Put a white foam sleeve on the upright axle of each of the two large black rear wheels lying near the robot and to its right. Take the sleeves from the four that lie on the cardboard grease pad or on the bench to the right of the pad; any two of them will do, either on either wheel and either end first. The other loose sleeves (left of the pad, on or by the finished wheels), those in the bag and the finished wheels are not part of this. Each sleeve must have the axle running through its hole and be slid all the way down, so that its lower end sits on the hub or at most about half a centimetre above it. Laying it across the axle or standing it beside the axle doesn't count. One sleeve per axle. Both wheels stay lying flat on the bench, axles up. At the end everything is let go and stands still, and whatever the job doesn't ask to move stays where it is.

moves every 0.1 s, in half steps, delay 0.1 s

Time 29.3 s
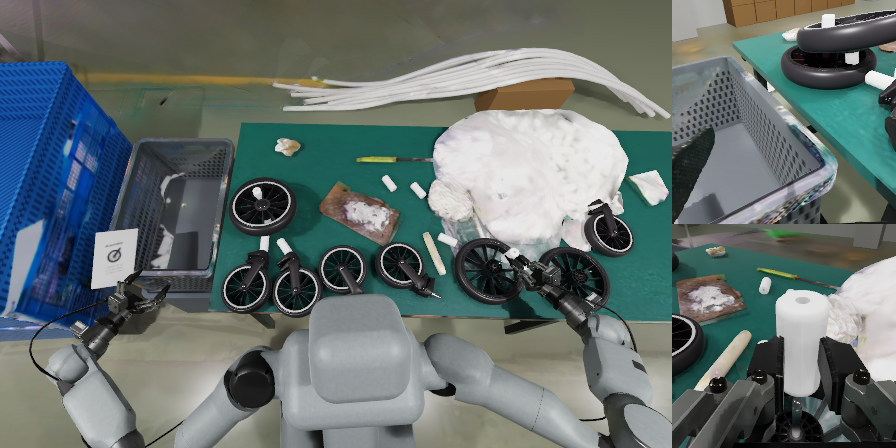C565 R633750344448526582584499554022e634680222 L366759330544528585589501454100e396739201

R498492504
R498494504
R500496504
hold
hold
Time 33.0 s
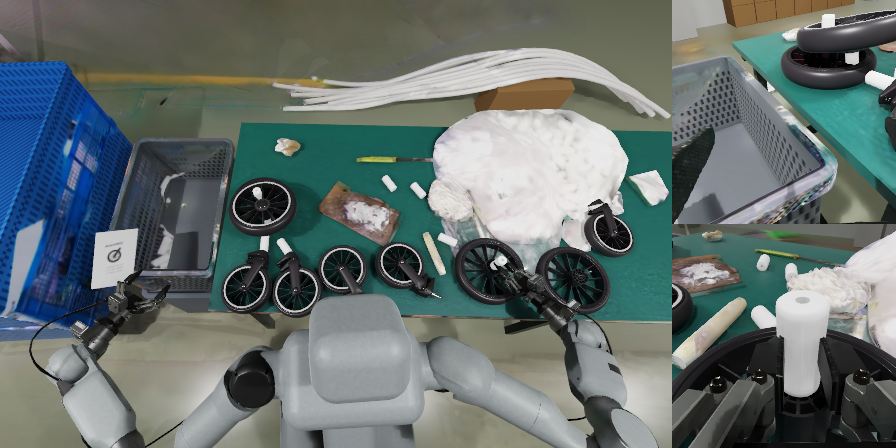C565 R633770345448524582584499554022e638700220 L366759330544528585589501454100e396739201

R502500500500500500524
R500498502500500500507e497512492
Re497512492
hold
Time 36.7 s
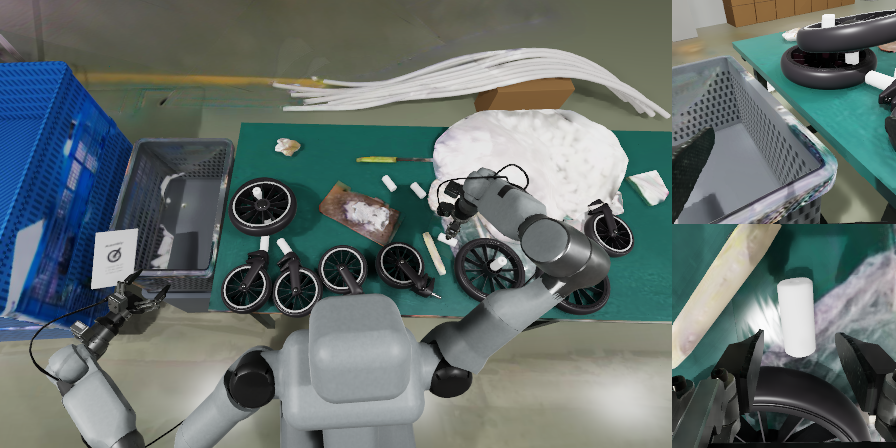C565 R602782372507600497553499585049e607648304 L366759330544528585589501454100e396739201

R504512500497488494500e456490526
R500512500495486494500e448488529
R508508499497490492500
R508502501
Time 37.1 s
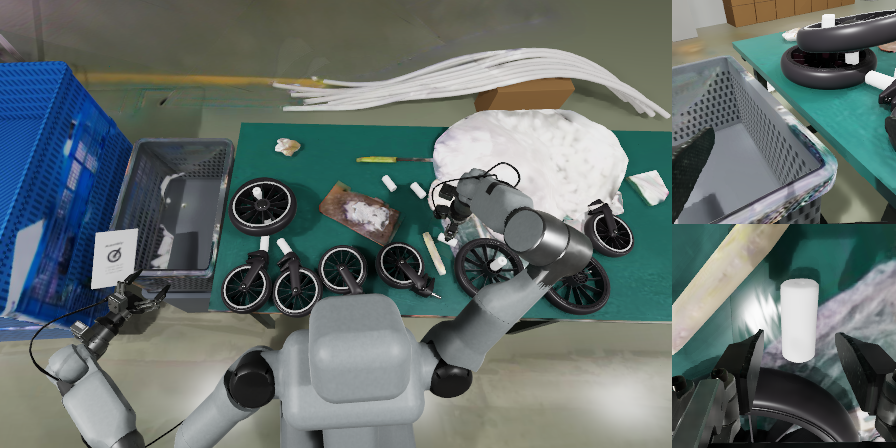C565 R602785372510599495546500589049e600647309 L366759330544528585589501454100e396739201

R504498502
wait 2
R504516498
R504530498
R501530494
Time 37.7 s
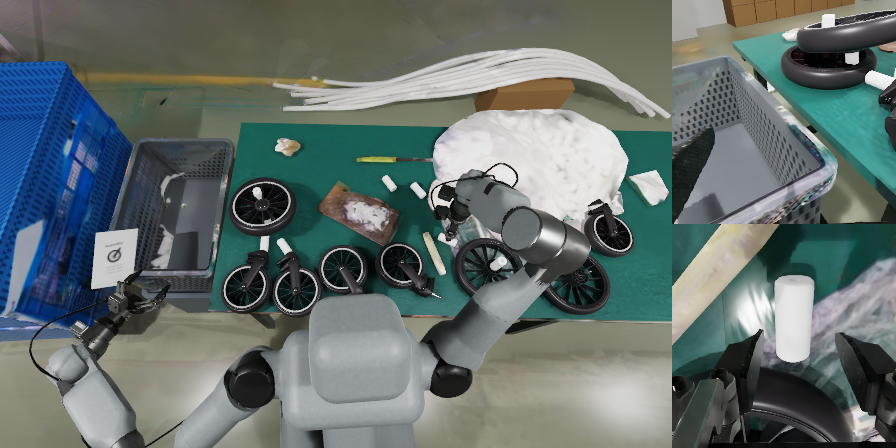C565 R603787372512599496545498589049e599648310 L366759330544528585589501454100e396739201

R498524498e484506520
R496520500e480504520
R504520498
R502518498
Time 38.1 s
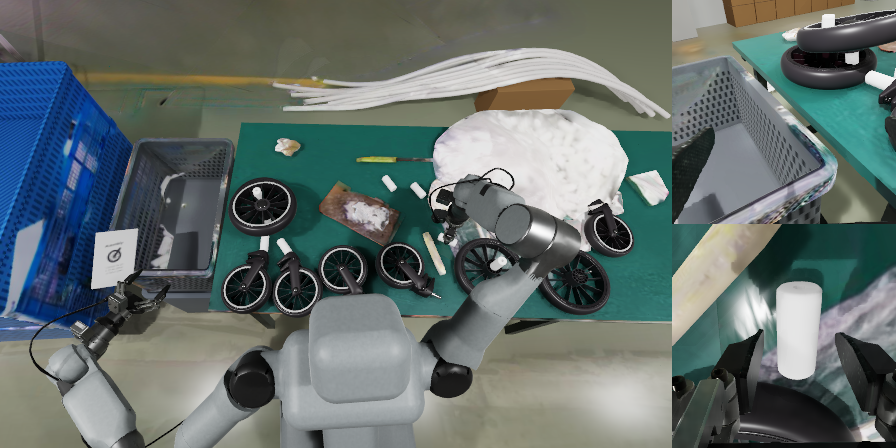C565 R603792372512599496544499590049e598649313 L366759330544528585589501454100e396739201

R500514500
R498512500
R496510502e485502511
R496510502500502500460e483502512
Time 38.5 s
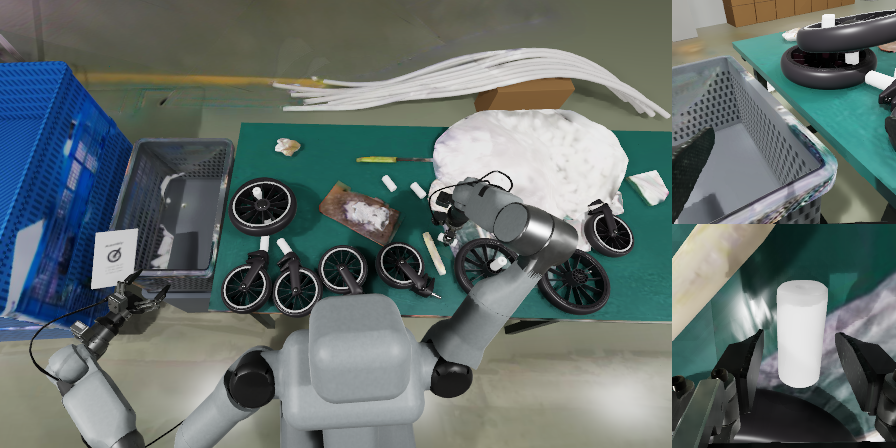C565 R604794371512599495545499590049e598650314 L366759330544528585589501454100e396739201

R504508502500502498460
R504506502500500500462
R502500502500500500478
R502500502500500500478
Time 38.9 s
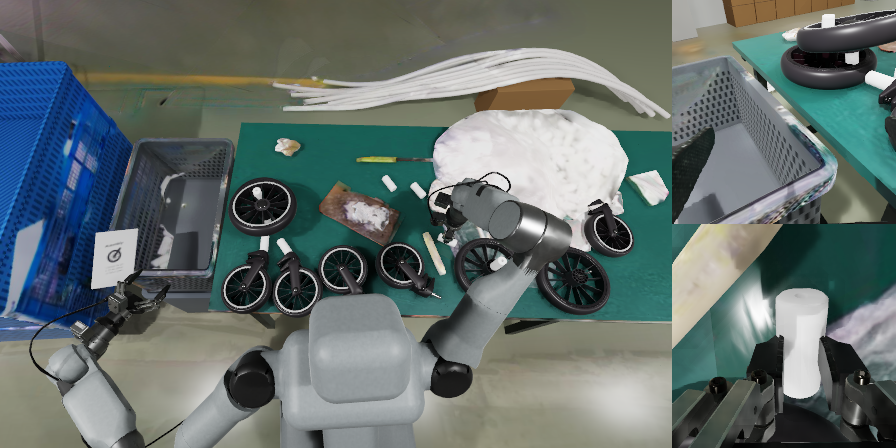C565 R603796371512599495545499589022e596651316 L366759330544528585589501454100e396739201

R502500502500500500478
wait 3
R500474500
R500448500
R502410504507508509490
R504388502514516519490
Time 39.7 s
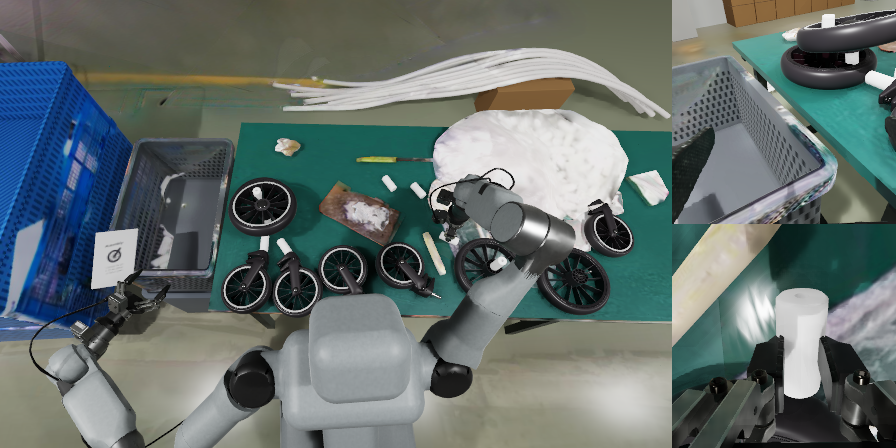C565 R603789371510599495545500589022e597648311 L366759330544528585589501454100e396739201

R530386495518522525490
R547394484518522526490
R574412473518522526490e581498372
R586422472520522524490e581512374
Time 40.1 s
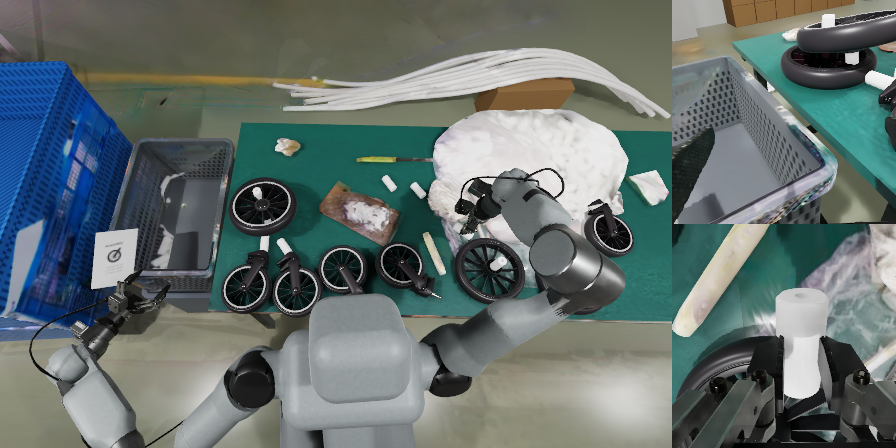C565 R608770370496600504556500583022e605641294 L366759330544528585589501454100e396739201

R592428472522522524490
R594428472524522524490
R598430469524524522490
R598430469524524522490
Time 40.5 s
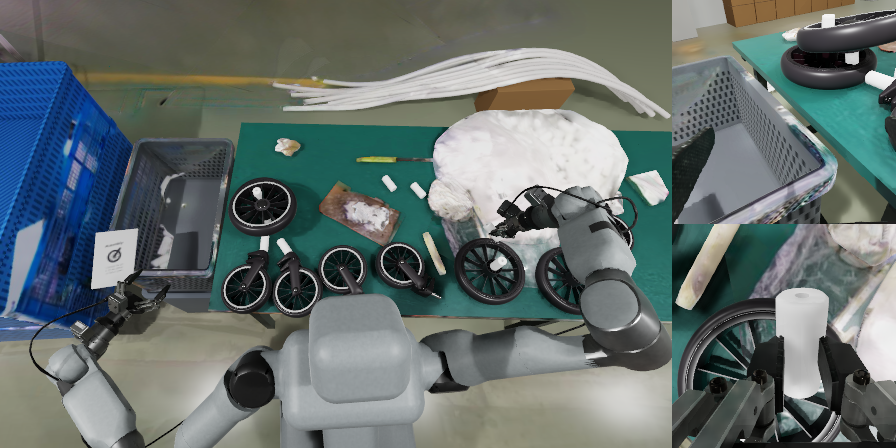C565 R628754362478595522569499572022e620645268 L366759330544528585589501454100e396739201

R584442475524520518490
R574460479521518516490
R565472480520518516490
R568476478519518514490
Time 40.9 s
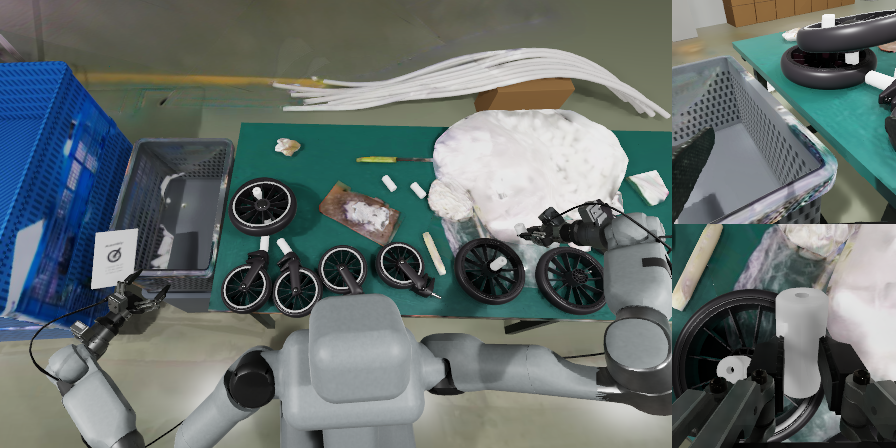C565 R644744357470587539578499562022e625650254 L366759330544528585589501454100e396739201

R568482478519516512490
R568488478521516512490
R568496476521516512490e524544456
R570500476519516512490
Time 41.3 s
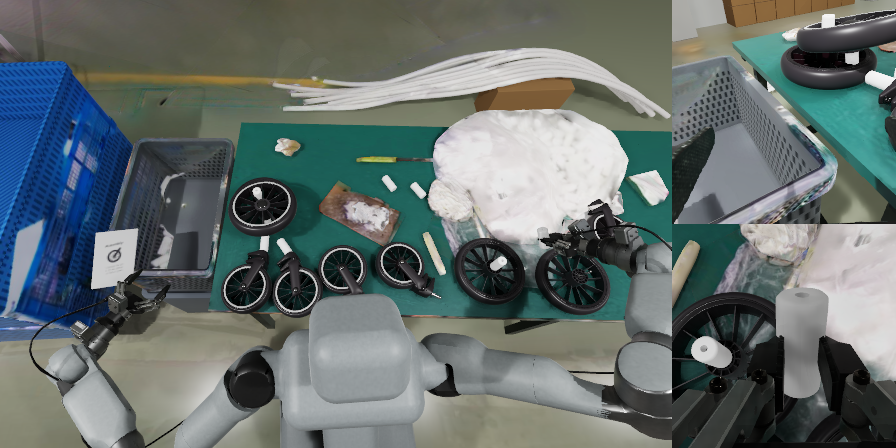C565 R658742353468578554585498553022e629657246 L366759330544528585589501454100e396739201

R568504478521516512490
R570508478521518512490
R568512476521518510490
R568512476523516510490
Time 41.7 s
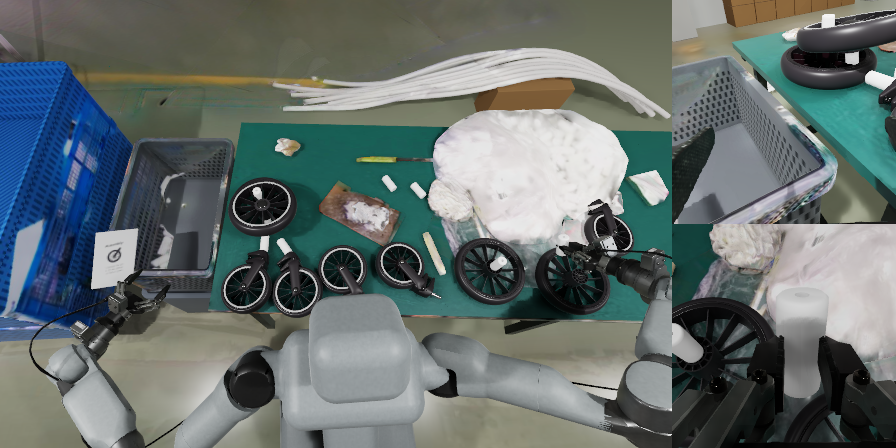C565 R670743349468568566590499544022e633664240 L366759330544528585589501454100e396739201

R570512476523516510490
R570514474521516508490
R568512476521516506490
R566512476523516506490
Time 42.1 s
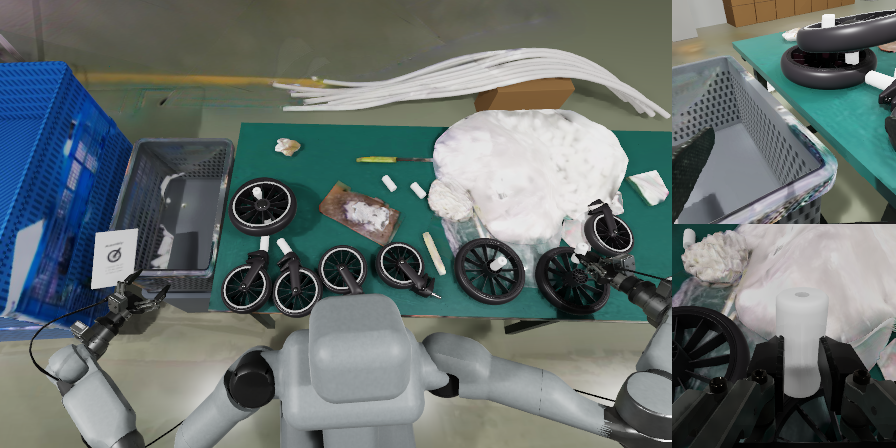C565 R685746344473553580595498533022e638674236 L366759330544528585589501454100e396739201

R539508485512510505490
R535508487512510505490
R539502489518512504490
R539510485514510505490
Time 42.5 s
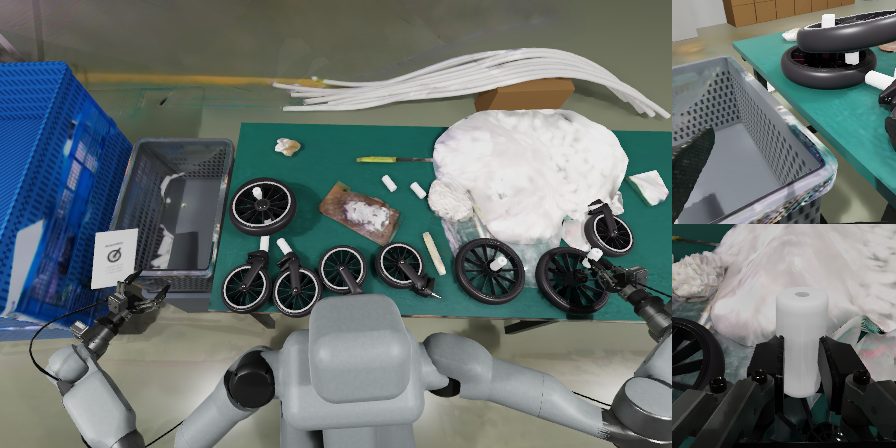C565 R695747340479542588597498524022e640681234 L366759330544528585589501454100e396739201

R533504489516512505490
R528502494518514502490
R519506492516512503490
R512502495514508505490
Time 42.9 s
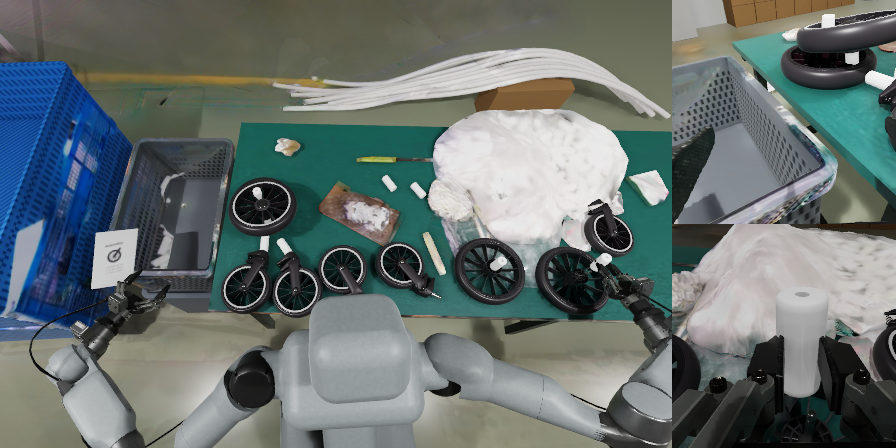C565 R701749338486531594599498516022e641687232 L366759330544528585589501454100e396739201

R508500497510504503490
R508500499512506501490
R512498497514510503490
R510502495516510505490
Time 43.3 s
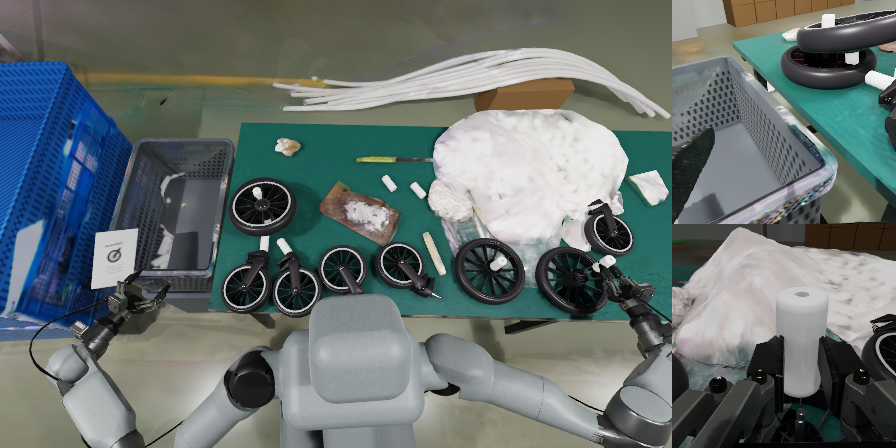C565 R704749337489524596599498512022e642690231 L366759330544528585589501454100e396739201

R510500497516510503490e498530476
R506500499512508501490e496526478
R500496500508504501490
hold
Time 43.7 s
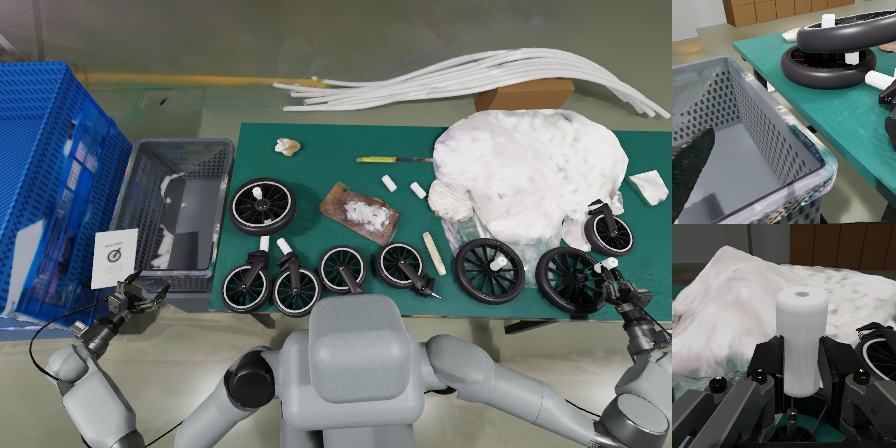C565 R706749337496515599600498504022e641695228 L366759330544528585589501454100e396739201

R498496500
R500494502
R500496502
R500496502
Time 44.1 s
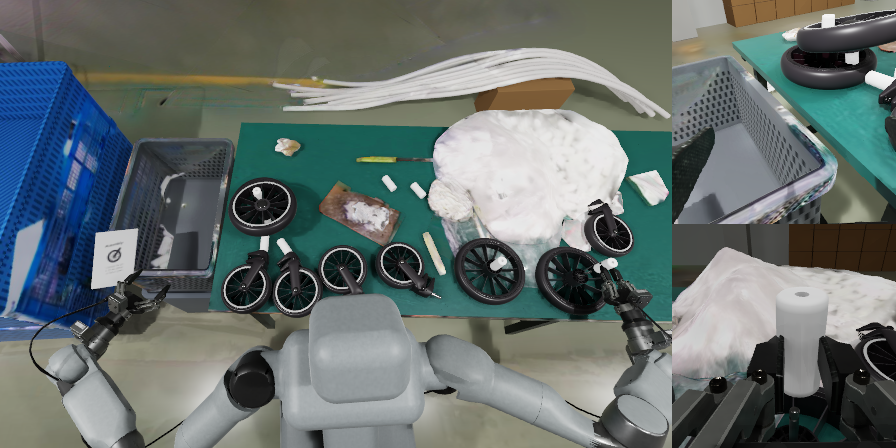C565 R706749336496514599600499504022e641695227 L366759330544528585589501454100e396739201

hold
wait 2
R498510502
R494522503
R496534500
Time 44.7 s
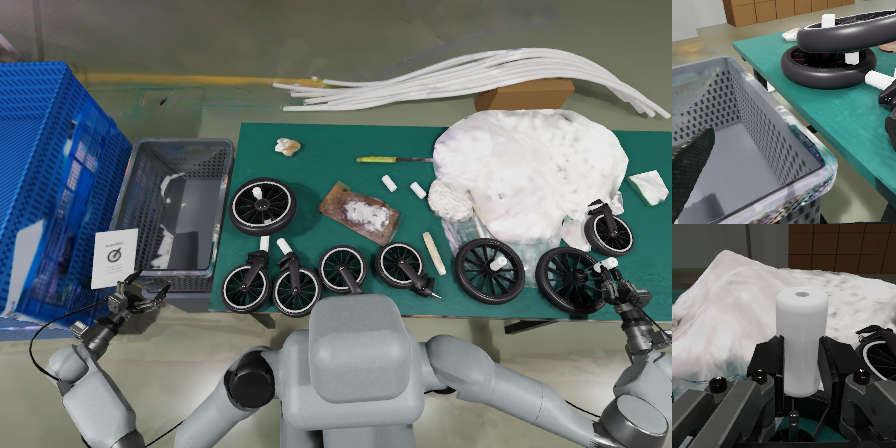C565 R705750337496513599600499504022e641696227 L366759330544528585589501454100e396739201

R498534500
R500538498
R502542498e504534500
R502546498e504538500
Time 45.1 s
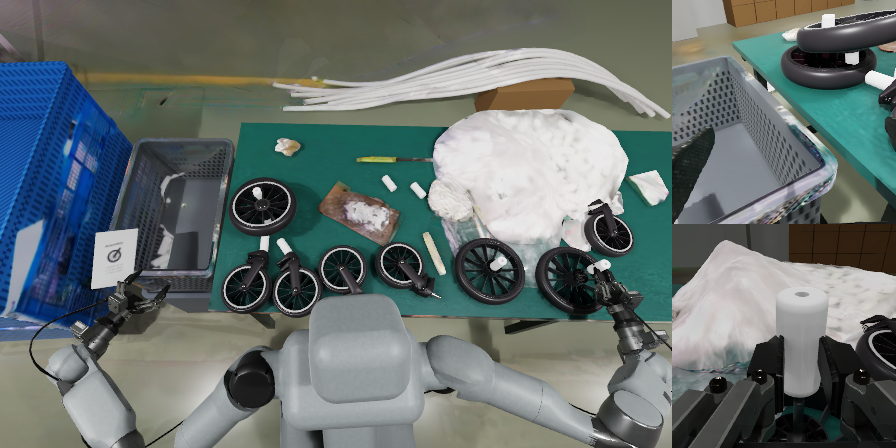C565 R705755337496513599600499504022e642698229 L366759330544528585589501454100e396739201

R504538498
R502536498
R502530498
R500524498
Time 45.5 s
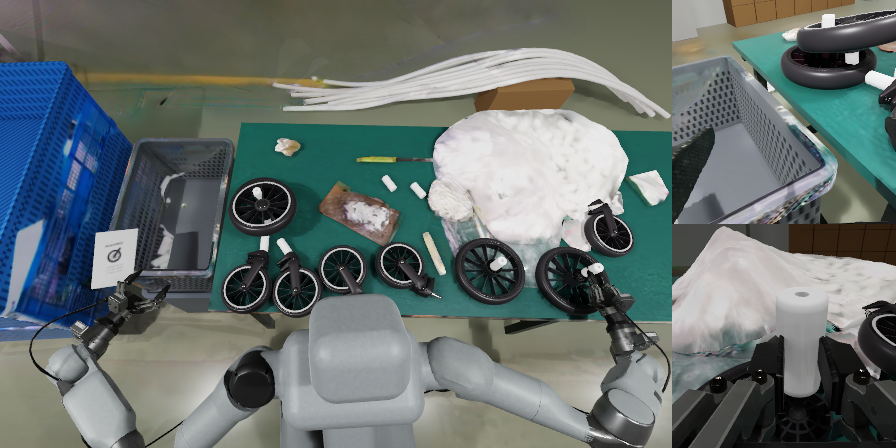C565 R705764337496513599600499504022e643704230 L366759330544528585589501454100e396739201

R500520498e497526490
R502518498e497528486
R504512498
R502514498
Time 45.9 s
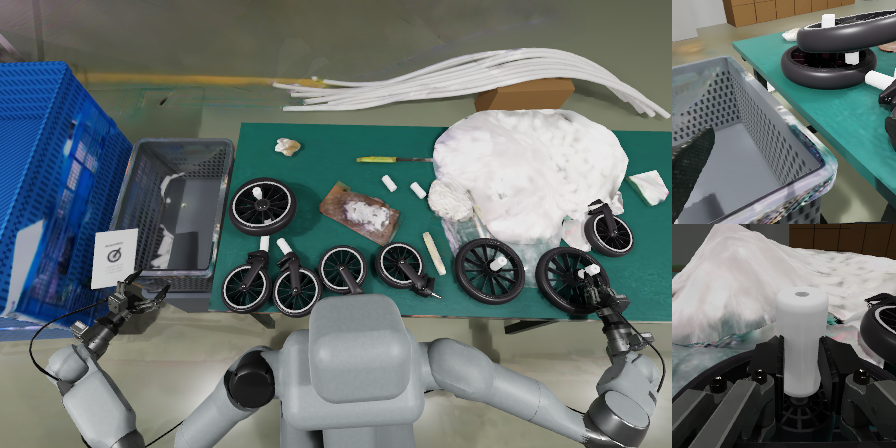C565 R705767337496513599600499504022e643708229 L366759330544528585589501454100e396739201

R500518498
R500514498
R500508498e497516492
R502504498e495514490
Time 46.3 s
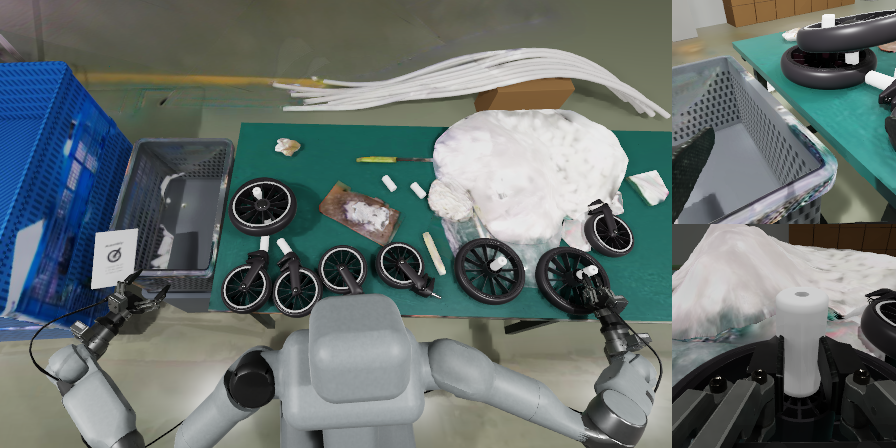C565 R705770337496513599600499504022e643710229 L366759330544528585589501454100e396739201

R504498500
hold
hold
hold
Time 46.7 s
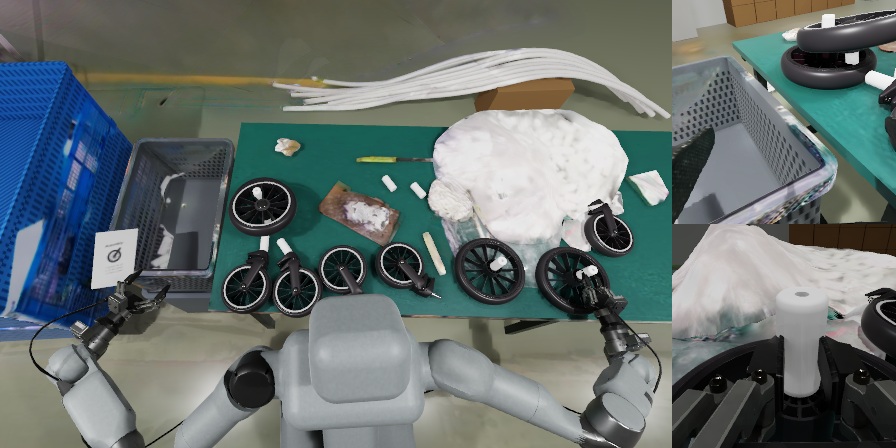C565 R705770337496513599600499504022e643711228 L366759330544528585589501454100e396739201

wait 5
R500498500500500500539
R500498500500500500539
R500496496500500500540
R499494492498498500533
R500480478500498500540e487504471
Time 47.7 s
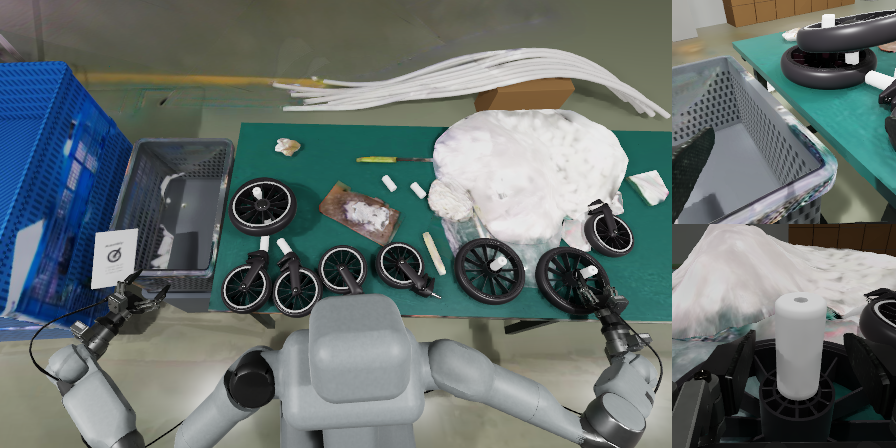C565 R705769337496514599600499504064e643711227 L366759330544528585589501454100e396739201

R503466464500500500530e480500458
R505440445502502500516
R501428440
R501434448
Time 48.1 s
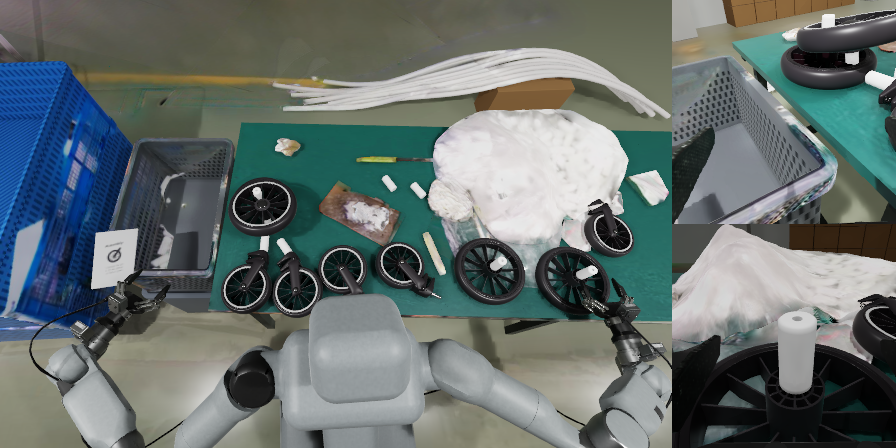C565 R706761328496514599600499504099e639709220 L366759330544528585589501454100e396739201

R501444462
R495468484
R496490496
R494500503
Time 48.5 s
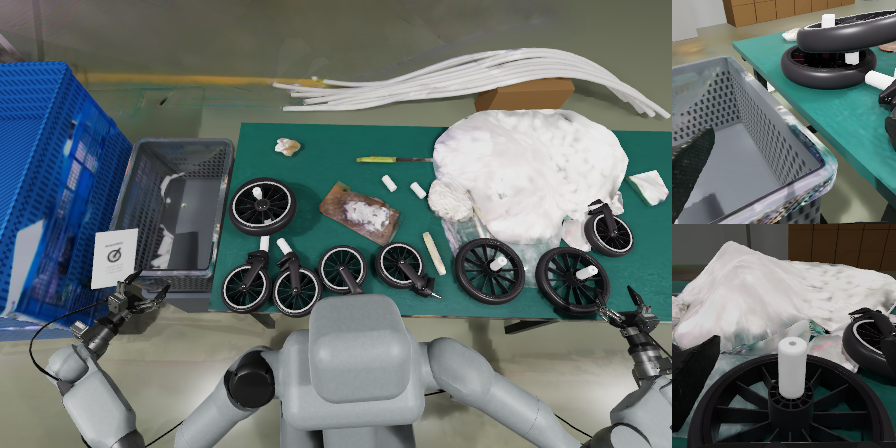C565 R706752321496514599600499504099e636705215 L366759330544528585589501454100e396739201

hold
hold
hold
hold
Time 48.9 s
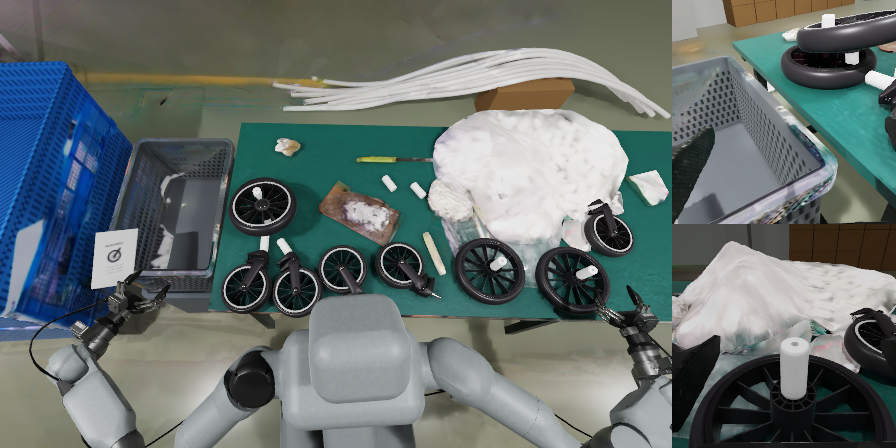C565 R706752321496514599600499504099e636705215 L366759330544528585589501454100e396739201

hold
hold
hold
hold
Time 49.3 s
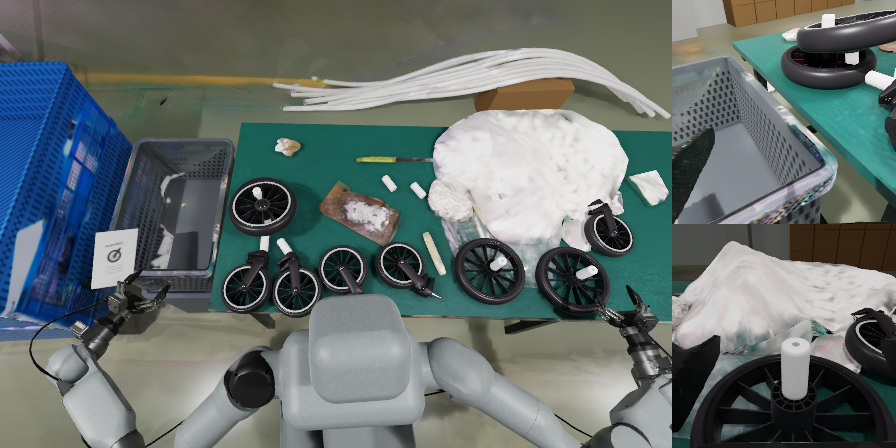C565 R706752321496514599600499504099e636705215 L366759330544528585589501454100e396739201

hold
hold
hold
hold
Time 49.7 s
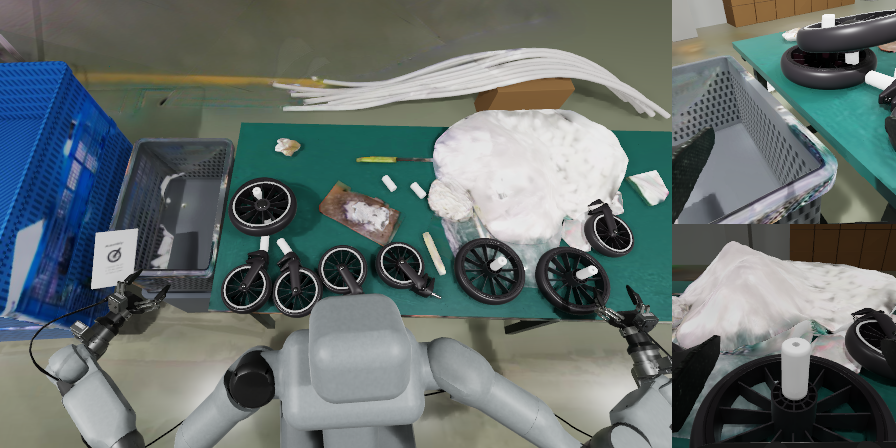C565 R706752321496514599600499505099e636705215 L366759330544528585589501454100e396739201

done
